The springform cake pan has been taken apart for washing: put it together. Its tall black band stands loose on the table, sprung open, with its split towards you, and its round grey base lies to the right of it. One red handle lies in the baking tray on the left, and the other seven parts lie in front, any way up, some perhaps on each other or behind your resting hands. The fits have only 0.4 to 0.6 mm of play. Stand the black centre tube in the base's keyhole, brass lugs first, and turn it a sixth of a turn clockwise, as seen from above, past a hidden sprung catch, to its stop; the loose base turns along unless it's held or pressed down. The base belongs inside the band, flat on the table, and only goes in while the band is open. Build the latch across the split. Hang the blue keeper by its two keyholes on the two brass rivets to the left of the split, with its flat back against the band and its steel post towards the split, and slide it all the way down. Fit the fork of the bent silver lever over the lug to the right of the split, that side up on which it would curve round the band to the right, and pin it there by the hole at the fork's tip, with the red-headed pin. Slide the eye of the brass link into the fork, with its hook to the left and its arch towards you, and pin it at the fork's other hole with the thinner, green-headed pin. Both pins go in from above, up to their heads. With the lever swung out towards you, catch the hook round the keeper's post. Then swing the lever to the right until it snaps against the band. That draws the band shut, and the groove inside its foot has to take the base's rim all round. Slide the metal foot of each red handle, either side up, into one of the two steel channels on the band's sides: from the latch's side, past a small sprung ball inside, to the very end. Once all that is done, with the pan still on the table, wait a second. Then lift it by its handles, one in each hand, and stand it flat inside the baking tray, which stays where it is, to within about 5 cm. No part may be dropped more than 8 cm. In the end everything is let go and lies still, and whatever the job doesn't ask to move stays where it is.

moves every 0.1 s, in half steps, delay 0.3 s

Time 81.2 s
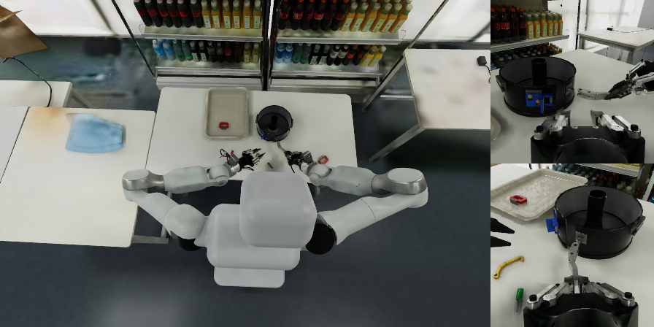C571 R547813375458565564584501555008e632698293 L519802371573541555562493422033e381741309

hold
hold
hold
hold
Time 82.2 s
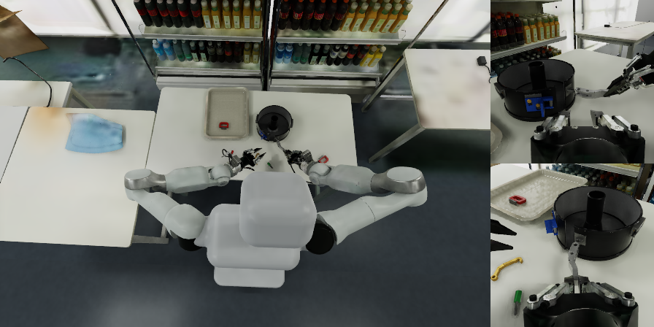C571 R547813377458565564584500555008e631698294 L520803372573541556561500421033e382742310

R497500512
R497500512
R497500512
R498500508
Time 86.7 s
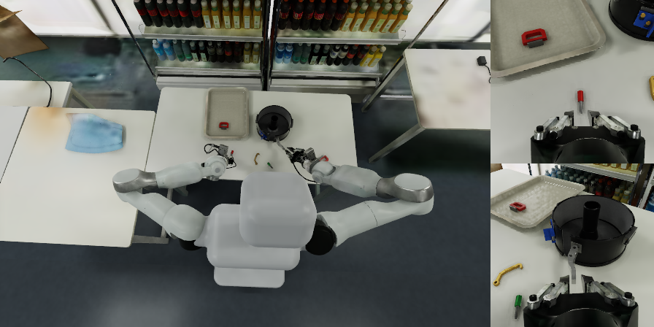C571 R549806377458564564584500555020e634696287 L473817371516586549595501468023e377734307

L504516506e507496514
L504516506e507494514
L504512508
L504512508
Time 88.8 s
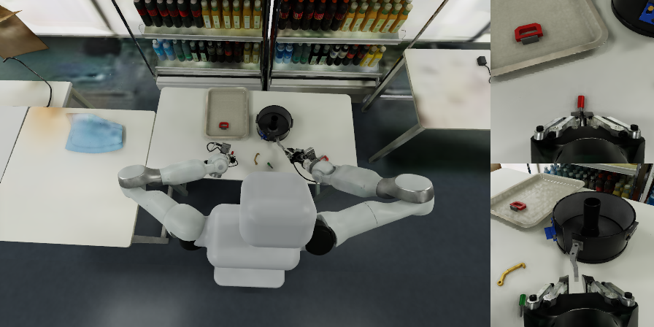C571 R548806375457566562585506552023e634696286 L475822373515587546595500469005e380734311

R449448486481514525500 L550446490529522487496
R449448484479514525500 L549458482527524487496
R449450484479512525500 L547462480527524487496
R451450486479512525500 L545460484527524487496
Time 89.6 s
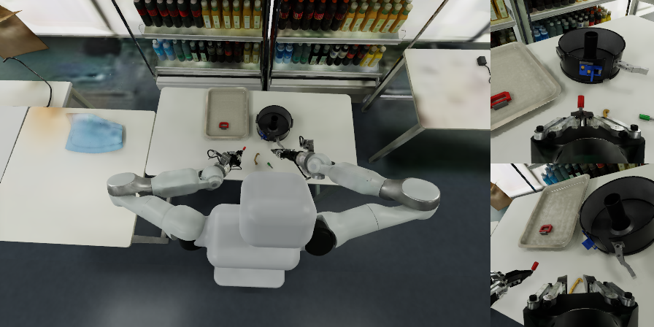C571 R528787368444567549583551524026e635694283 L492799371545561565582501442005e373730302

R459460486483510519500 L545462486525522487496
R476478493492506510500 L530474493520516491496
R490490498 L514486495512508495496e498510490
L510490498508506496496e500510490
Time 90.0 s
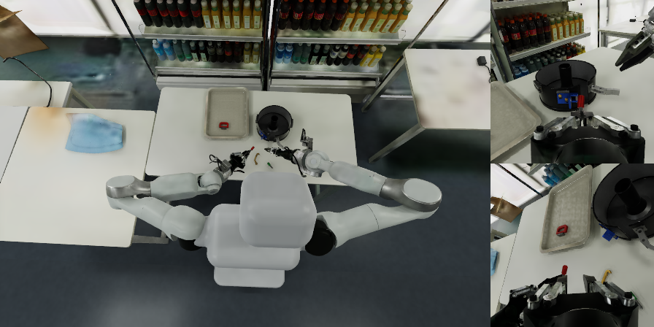C571 R519778364437564545573567507026e635693283 L503790368562542566571506429005e372731299

L510488500508506496496
L508486502508504498496
L510486500508504498496
L510488498506504496496
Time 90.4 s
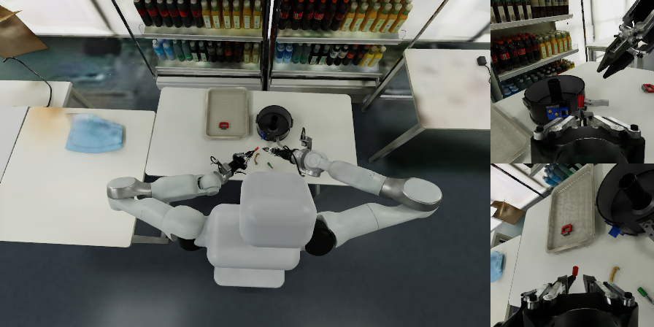C571 R517776364436563545572570505026e635693283 L507788366569534564565510425005e372732298

Re504512498 L506494500
Re504512498 L502496500
L500496500
L500496500
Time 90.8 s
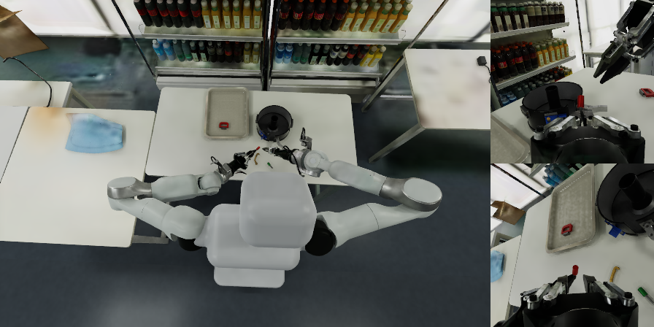C571 R517776364436562545572570505026e635693283 L508786366571530564564512424005e372733299

L500496500
L500496500
L500496500
L500496500
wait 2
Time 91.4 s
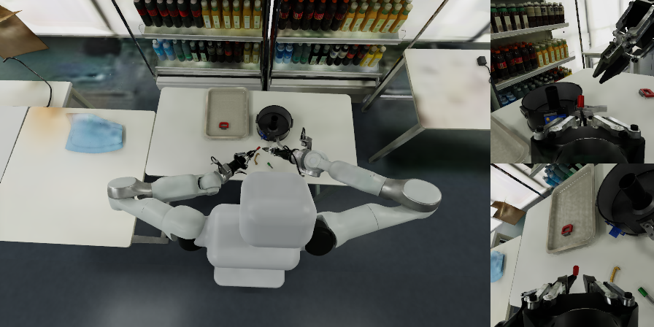C571 R517776364436562545572570505026e635694284 L509786366571530564563512424005e372733299

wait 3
R488514509498502502500
R481526513
R482526511
R484520511500502502500
R485516513
R486516509
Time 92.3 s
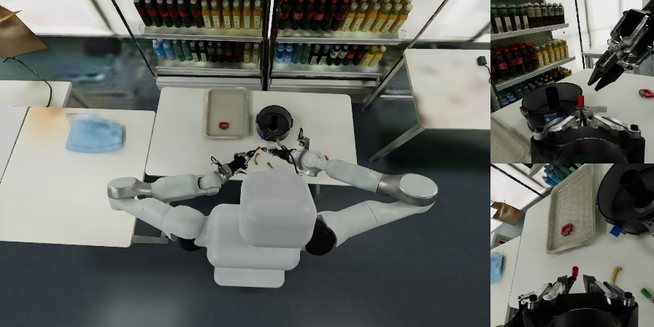C571 R514779365436562545571570504026e633694288 L509786366571529564564512424005e372733298

R490510508e497512514
R492508508e499514512
R492508508
R490510508
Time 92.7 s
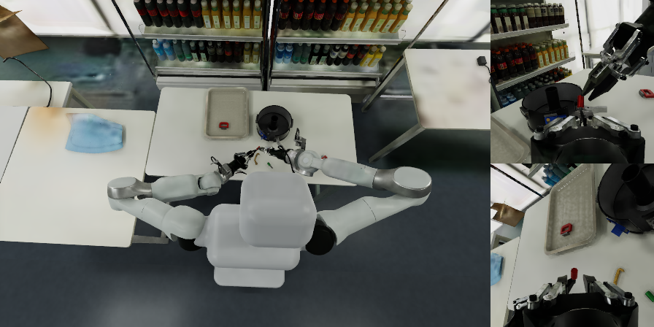C571 R512783367436562545571571504026e631694294 L509786366571529564564512424005e372733298

R490508508
R494504506498500502474
R498500504498500502474
R500500504500500500484
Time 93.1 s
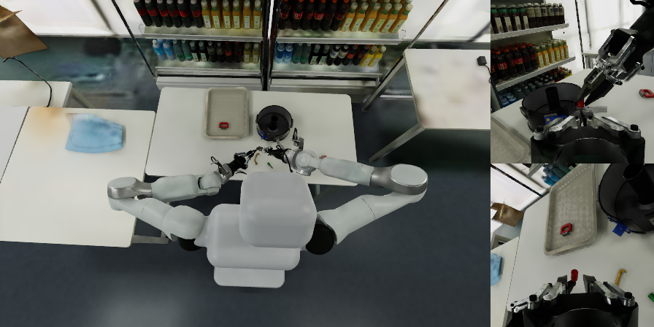C571 R510784368436562545571571504026e630695296 L509786366571529564564512424005e372733298

R500500504500502500490
R500500502500502500490
R502502502500502500491
hold
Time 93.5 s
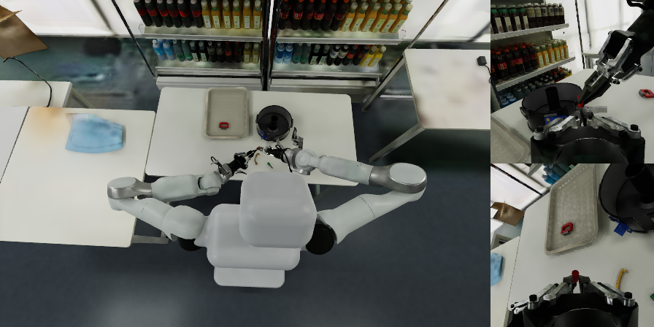C571 R509785369435562545570571504011e630695297 L509786366571529564564512424005e372733298

hold
hold
hold
L500500500500500500518
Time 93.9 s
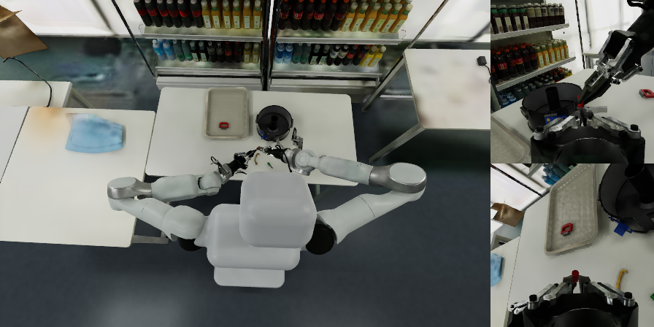C571 R509785369435562545570571503011e629695298 L509786366571529564564512424005e372733298

L500500500500500500518
L500500500500500500514
hold
hold
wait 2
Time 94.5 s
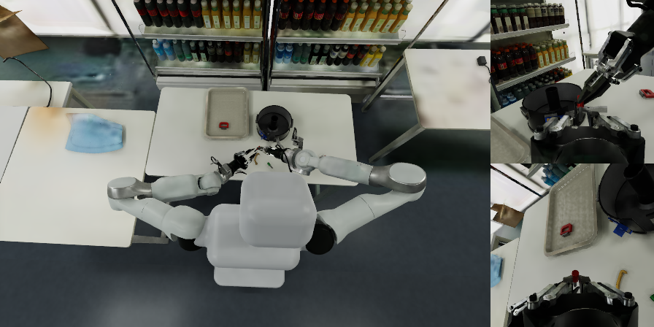C571 R509785369436561546570571503011e629695298 L509786366571529564564512424021e372732298

L490496490
L477490481
L473492475
L479494475
L483496479
L487498483
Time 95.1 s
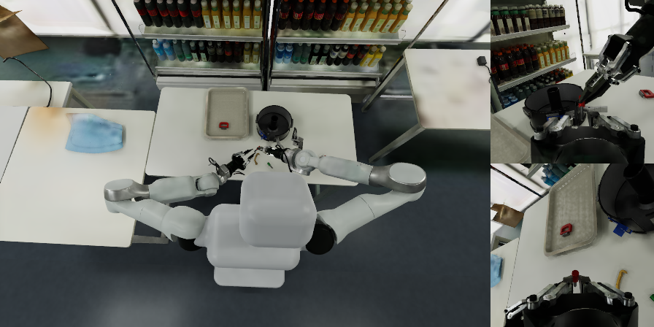C571 R510785369436562546570571503011e629695298 L506784364571529564564512424021e370730295

L489498486
L489498486
L489498488
L489498488
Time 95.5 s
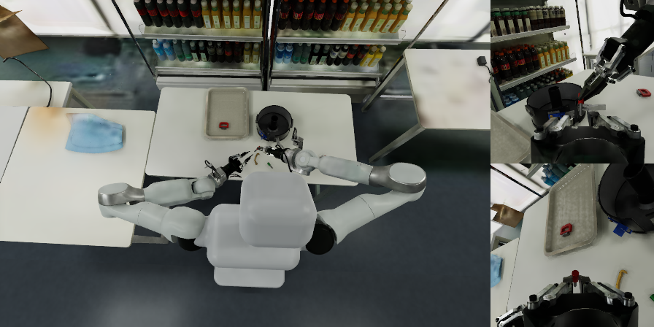C571 R510785369436562546570571503011e629695298 L502783361571529564564512424021e367727291

L489498488
L494500490
L500502494
L502502496
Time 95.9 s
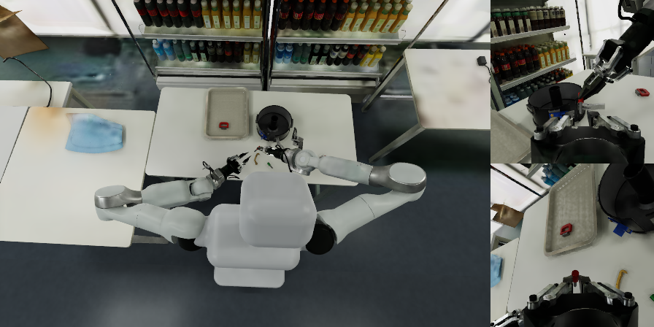C571 R510785369436562546570571503011e629695298 L500782359571529564564512424021e366725288

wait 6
R513504511508496492490 L515516511496500500500
R525510521515492483490 L529532523494502500500
R531512527517494481490 L538540534492502500500
R531512525517494481490 L540544540492502502500
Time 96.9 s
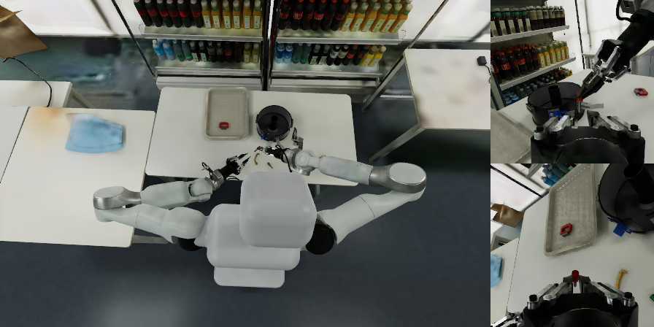C571 R510785369436562546571570504011e629695298 L500782358571530564564511424021e366725288

R529510525515494483490 L542540540492502502500
R529512527515494483490 L542542540492502500500
R529512527517494481490 L542542540492502500500
R527512523515496483490 L536540538492500502500
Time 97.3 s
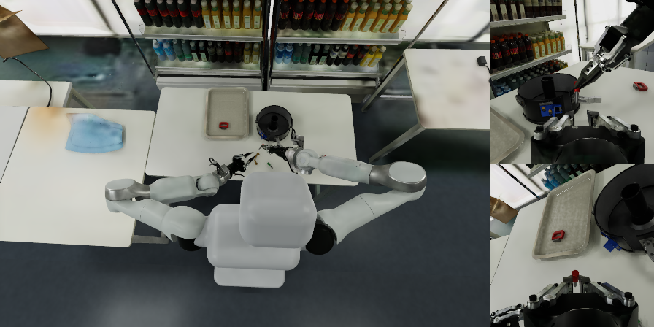C571 R516787374442564550579560516011e629694298 L508791364572535560562507422021e371732298

R531512527517494481490 L532532535494500500500
R539514532521492477490 L529530533494502500500e529532523
R544516534523492475490 L517518521e517522511
R542518534523492475490 L505504512
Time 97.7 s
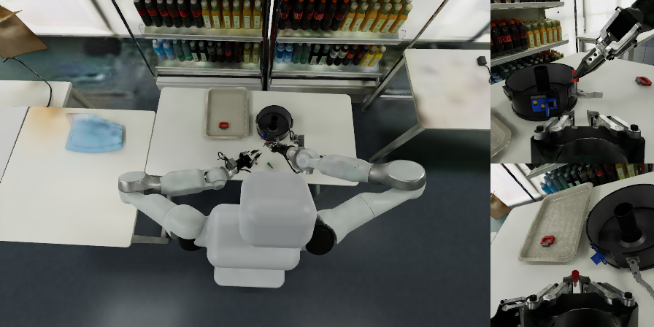C571 R521790378447565555585547526011e628692299 L516800370572539557562502421021e378739306

R542518534521492475490
R539518532521492477490
R525510521513494485490
R523512515509496488490
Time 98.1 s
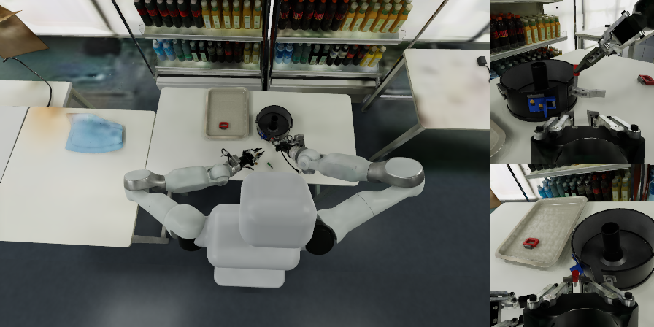C571 R529793385455564562589526537011e627691301 L519803373572540556561501421021e381742309

R523508519513494487490
R523510517511496487490
R519510513508498490490
R510510510506498494490
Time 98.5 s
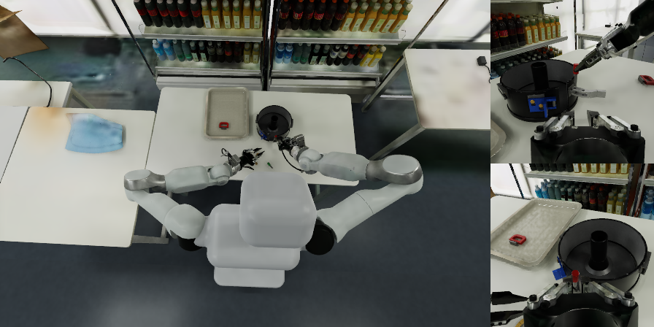C571 R535795390459562567589511544011e625690303 L519803373572540556561500421021e381742309

R508512506504498496490
R506516504504498496490
R506514506
R506516504502500498490
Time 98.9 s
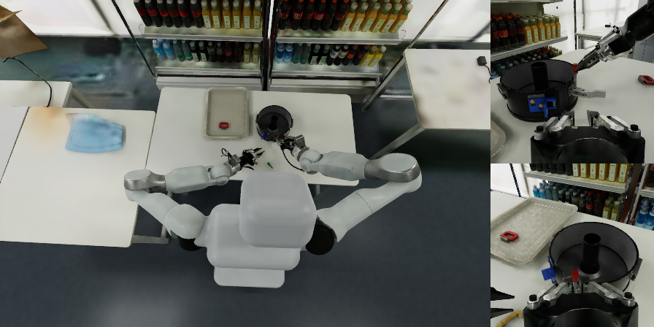C571 R538797392462561569589503546011e624690304 L519803373572540556561500421021e381742309

R504508504
hold
hold
hold
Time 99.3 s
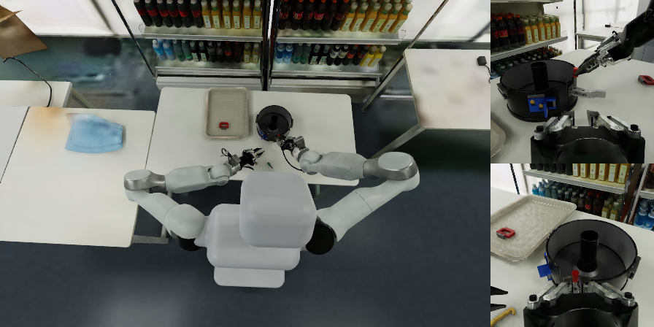C571 R539800393463560570589501546011e624691306 L519803373572540556561500421021e381742309

hold
R498504502498500500490
R498510502494502500490
R498510500
R496506502
R496508500
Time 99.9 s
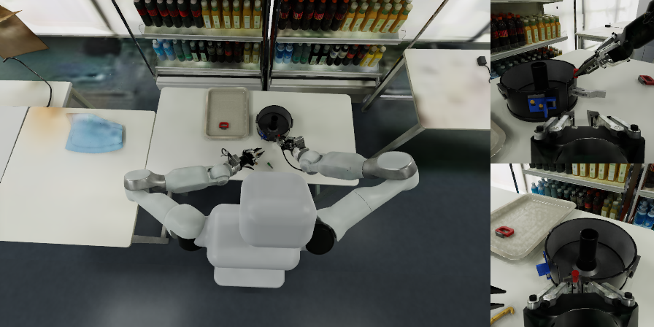C571 R539801393463561570589501546011e623692307 L519803373572540556561500421021e381742309

R496506500
R498508500
R498508500
R498506498
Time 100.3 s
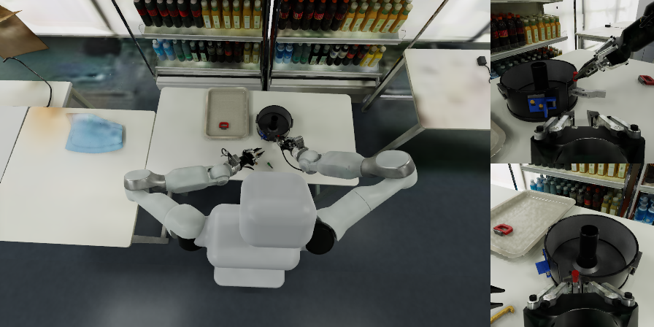C571 R539803393463562569589502545011e623692308 L519803373572540556561500421021e381742309

hold
hold
hold
R498506500
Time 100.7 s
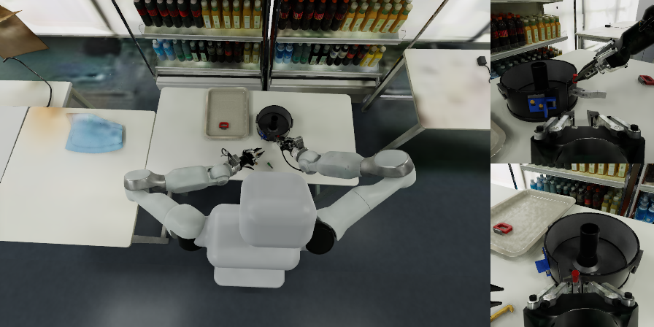C571 R539804393463562569589502545011e622693309 L519803373572540556561500421021e381742309

R498510500
R500514500
R500514500
R500514500
R500512500
R500508500
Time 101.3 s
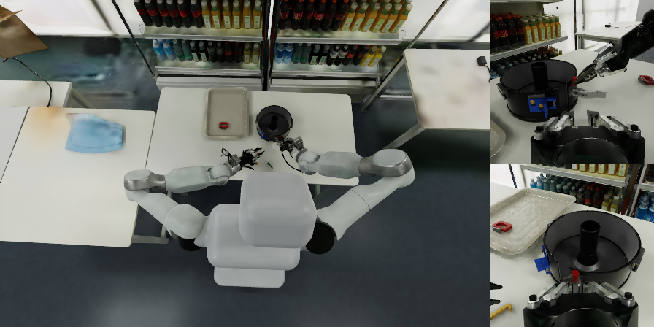C571 R539806394463562569589502546011e622694310 L519803373572540556561500421021e381742309

hold
hold
hold
R500502500500500500514 L478488497
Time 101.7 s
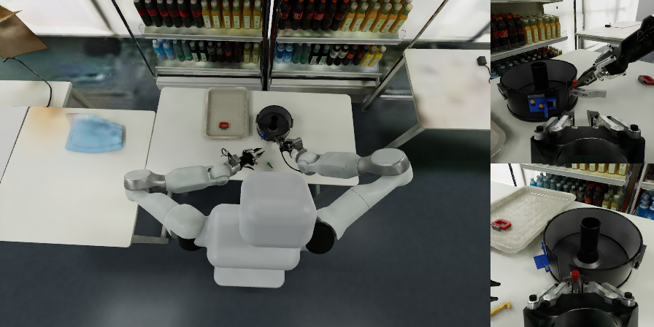C571 R539808394463562569589502546011e621695311 L519803373572540556561500421021e381742309

R500502500500500500508 L454478494
R502488496500500500506 L436468497
R504472492 L436464495
R506464490 L434462495
R504478494 L460476498
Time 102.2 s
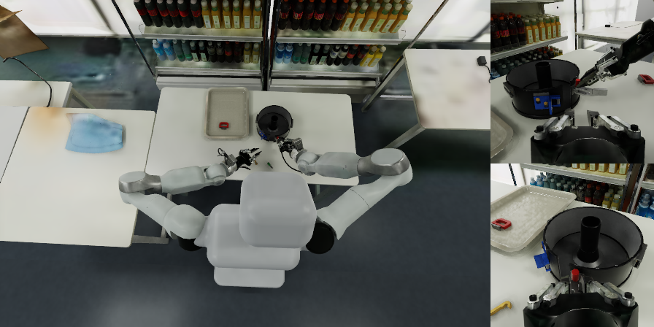C571 R539808393463562569589502546019e621695310 L513800372573541555561500420021e377738305

R489492480496500498500 L458476498
R476502461490500494500 L448468492
R466500453488500495500 L434466497
R456506454488500495500 L452472498
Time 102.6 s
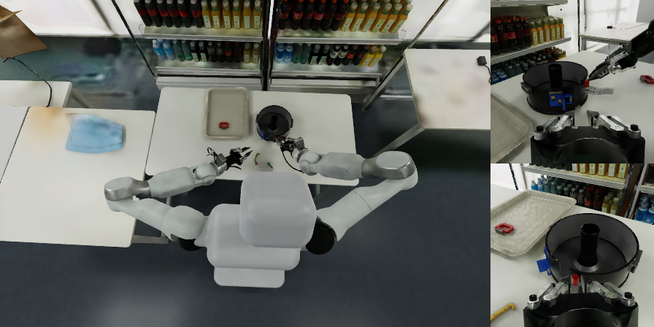C571 R539803392464562569589502545019e623692307 L502795371573541555561500420021e370730296

R452514448488498493500 L462478498
R447520444486498493500 L466478498
R449522444486500493500 L478486499
R447520444486498493500 L492492502
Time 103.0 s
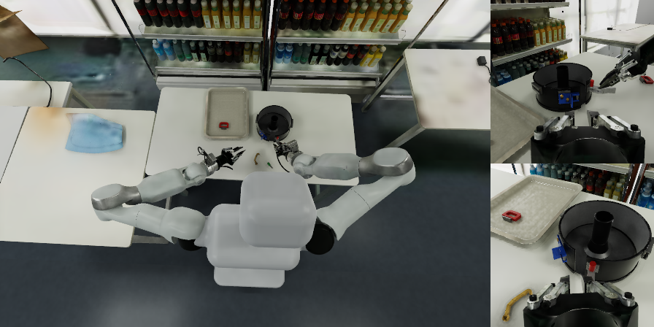C571 R533805383468570564590501544019e620690311 L492790370573541555561500421021e366723287

R449520442486498495500e466512540
R454518450488498495500e466516536
R458518454488498495500
R464514464490500496500
